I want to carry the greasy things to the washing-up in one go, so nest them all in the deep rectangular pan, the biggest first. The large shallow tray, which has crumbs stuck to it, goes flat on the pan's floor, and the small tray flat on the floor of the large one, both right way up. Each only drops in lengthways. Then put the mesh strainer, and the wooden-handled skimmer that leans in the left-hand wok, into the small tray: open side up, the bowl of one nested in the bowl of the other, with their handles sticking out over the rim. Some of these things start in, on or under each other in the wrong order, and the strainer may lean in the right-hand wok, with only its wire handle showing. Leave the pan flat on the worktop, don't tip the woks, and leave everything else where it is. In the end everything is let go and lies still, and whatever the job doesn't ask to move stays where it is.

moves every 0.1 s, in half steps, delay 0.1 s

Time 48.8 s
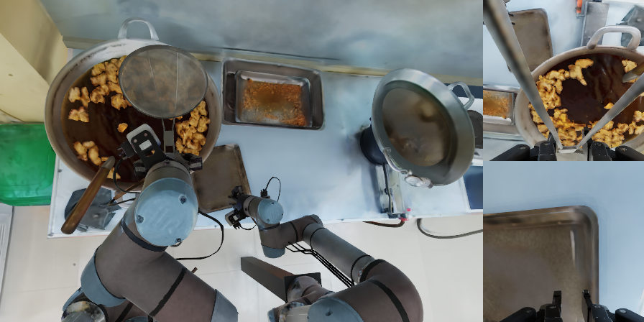C571 R555779270475595520519525405025 L495659289496588547401502488029

R502502464502488500500
R501502482
R502502492
R500500496
hold
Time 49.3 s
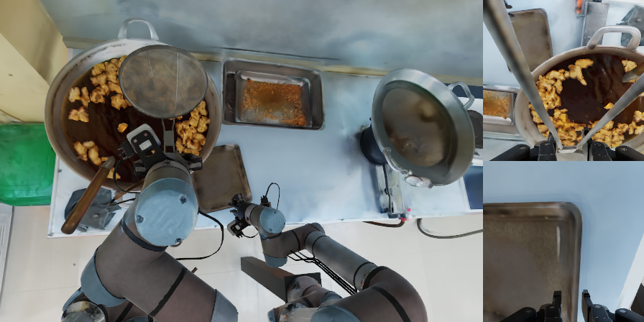C571 R555779266474595519523526406025 L495659289496588547401502488029

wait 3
R496520504
R487562513500502500500
R479608513
R477618513
R483598509
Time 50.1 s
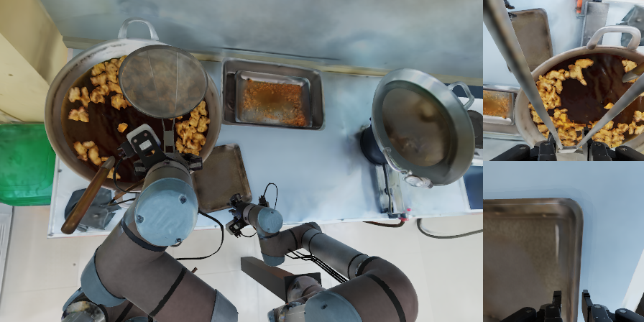C571 R554785267474595519524526406025 L495659289496588547401502488029

R488566505
R494538502
R498520502
R500510502
R500506502
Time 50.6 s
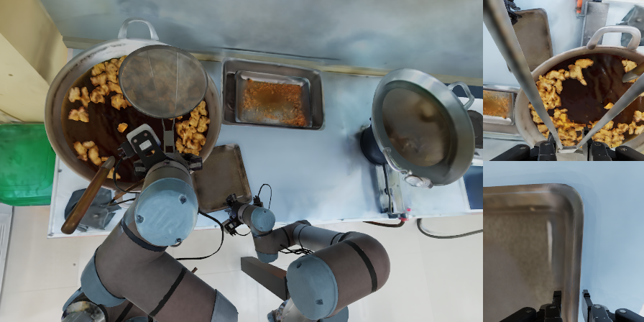C571 R552794267474595520523526406025 L495659289496588547401502488029

hold
hold
hold
hold
hold
R500498500500502500475
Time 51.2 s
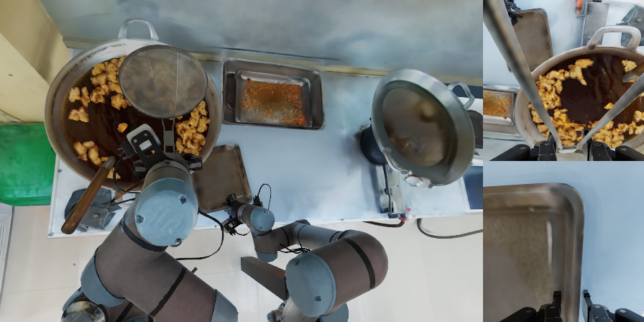C571 R552795268474595520523526406025 L495659289496588547401502488029

R500498498500502500475
R500498500500500500475
hold
R500498500500500500490
R500500498500500500492
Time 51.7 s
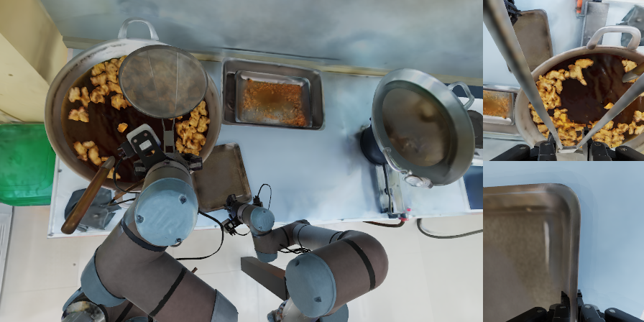C571 R552795268474595520523526406009 L495659289496588547401502488029

R500500498500500500492
R500500500500500500492
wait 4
R500496500
R500492500
R500478500502500502492
R500464500506500502492
R500440500514500503492
R500420500520500505492
R500402502529500508492
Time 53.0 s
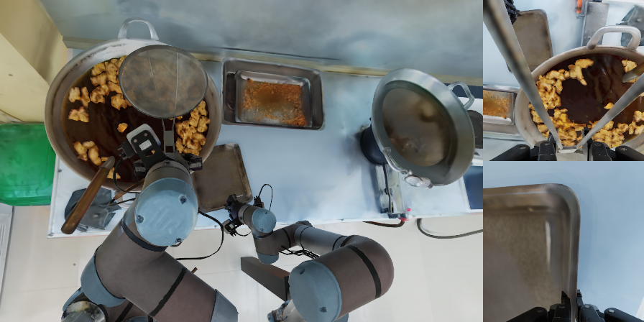C571 R552790268473594523522529407007 L495659289496588547401502488029

R500390502535500508493
R501384510535500510495
R503380518535500508495
R506378536526500506500
R511380551520500505496
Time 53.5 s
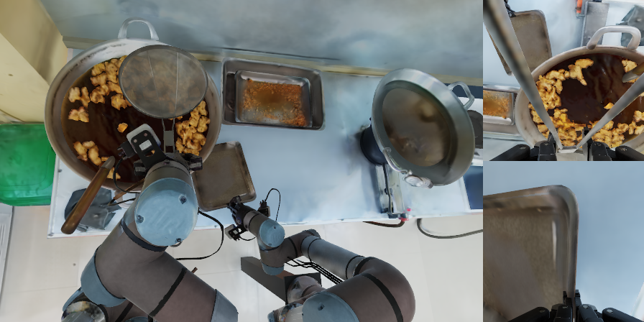C571 R552775269470588537521544412005 L495659289496588547401502488029

R514382567512500503496
R515382579508500502496
R515382585
R517380589
R517384587
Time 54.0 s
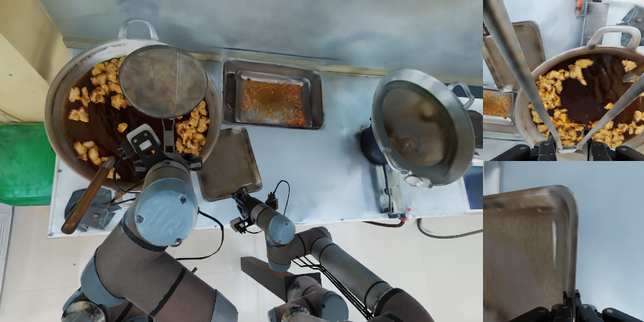C571 R554756279469585542520550416005 L495659289496588547401502488029

R517388585
R514408569
R511426555
R506450538
R503468524
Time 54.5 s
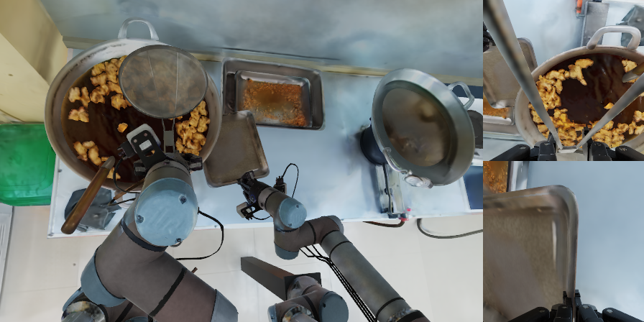C571 R557742290469585543520550416005 L495659289496588547401502488029

R501480514
R501488510
R500492506
R500494504
hold
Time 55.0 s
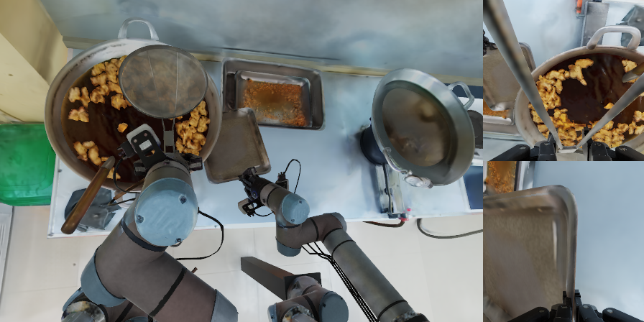C571 R557740292469585543520550416005 L495659289496588547401502488029

hold
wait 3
R500502504498502500495
R501500518496506500495
R505500542494514500495
R506500570490524501495
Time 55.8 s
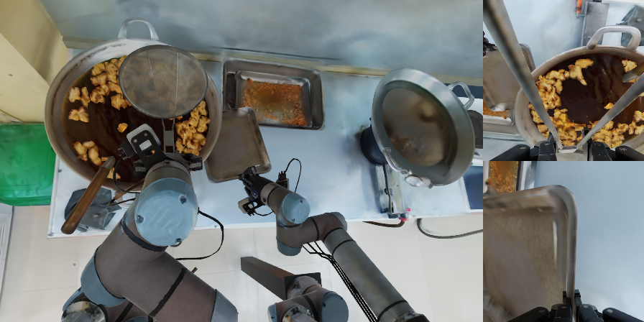C571 R557739293469585543519550415005 L495659289496588547401502488029

R512498601486534499495
R514498629482544499495
R517498655480552499495
R521500677478560499495
R524504695478568497495
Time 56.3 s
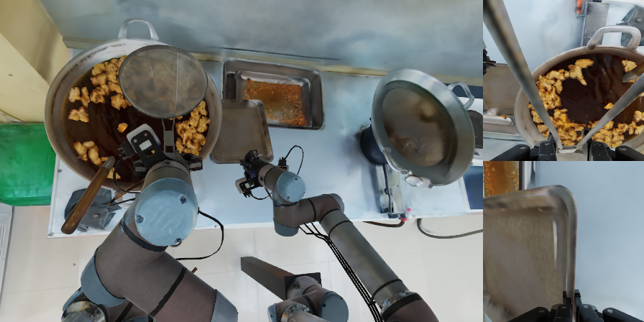C571 R558739308476588542504544410005 L495659289496588547401502488029

R527508709478576497495
R529514717480582495495
R531518723482588495495
R533524722484592493495
R537530718488594493495
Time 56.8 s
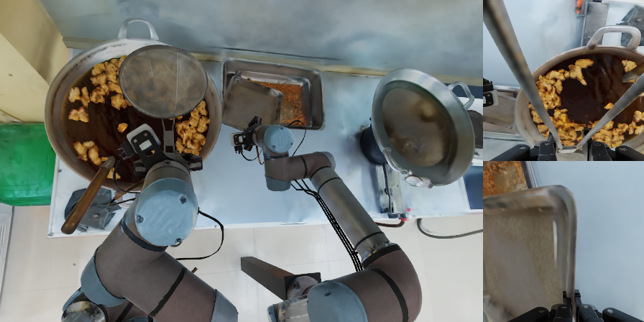C571 R563740343495593537464533413005 L495659289496588547401502488029

R539536710491594490495
R540540698495594488495
R541546686499594486495
R542548670503592486495
R543552652507588484495
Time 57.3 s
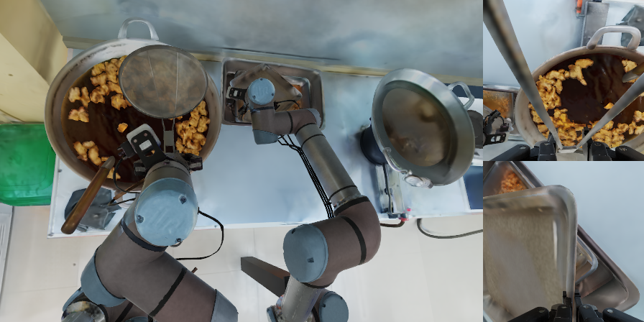C571 R569745374517593531429533439005 L495659289496588547401502488029

R542552634509584483495
R541552616511578483495
R540552598513572483495
R537548582515566483495
R534546566515558485495
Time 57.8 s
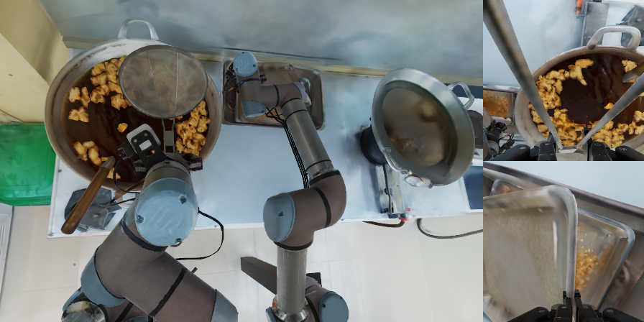C571 R574751391535590526414541471005 L495659289496588547401502488029

R531542552515552485495
R526536540513542487495
R522530529511534489495
R515522519508524492495
R511516509506516494495
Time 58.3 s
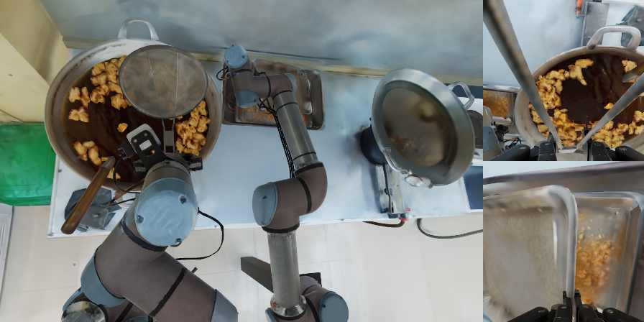C571 R579756400547585522413549498005 L495659289496588547401502488029

R506512504502508496495
R504508500
R502508500
R502506500
R500506498
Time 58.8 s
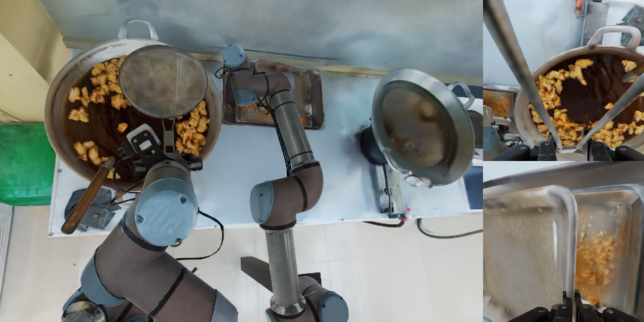C571 R579757400549585521413550502005 L495659289496588547401502488029

R500504498
hold
hold
hold
hold
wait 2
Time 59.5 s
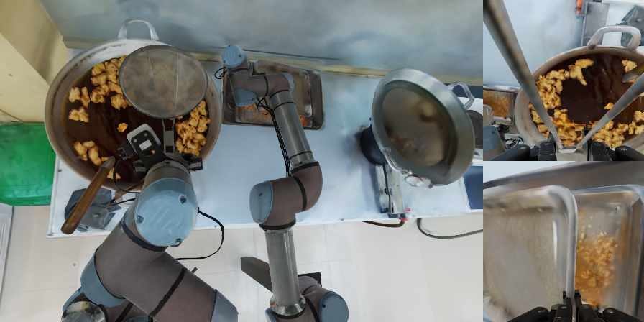C571 R579758400550584520414550502005 L495659289496588547401502488029

hold
R500496502
R500496502
R500502502502500502495
R502508502
R502520502502500504495
R504532502500500506495
R504538500500500506495
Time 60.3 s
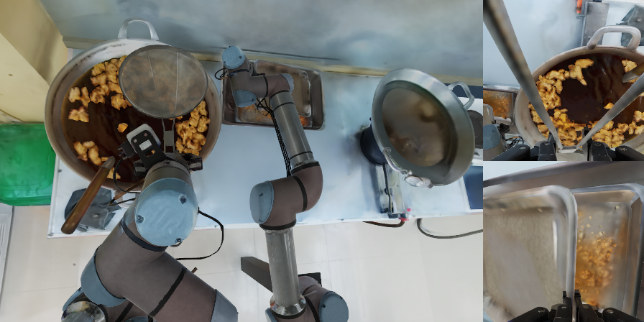C571 R579760400549585521413549502005 L495659289496588547401502488029

R504544500500500508495
R506546500500500508495
R506548500500500508495
R504542500500500506495
R504542500500502506495
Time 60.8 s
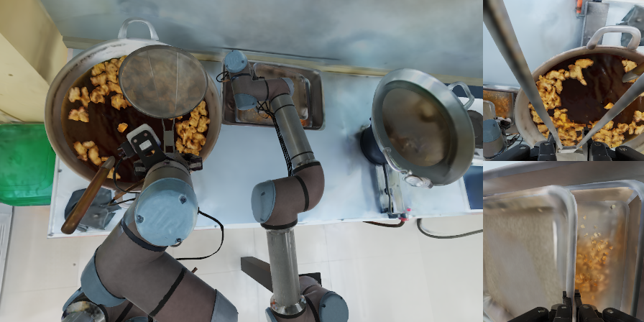C571 R580766400546586521411546502005 L495659289496588547401502488029

R504542500500502506495
R504546500498500506495
R506546500498500506495
R504550500498500506495
R504552500498500508495
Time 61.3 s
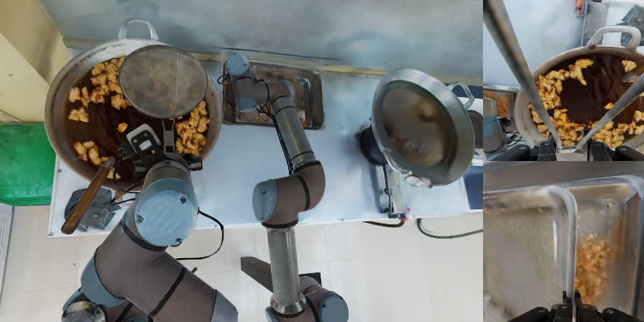C571 R580772401542588521410543502005 L495659289496588547401502488029

R502554500498500508495
R500556498499500510495
R498558498499500510495
R498548498498500508495
R496550498499500510495
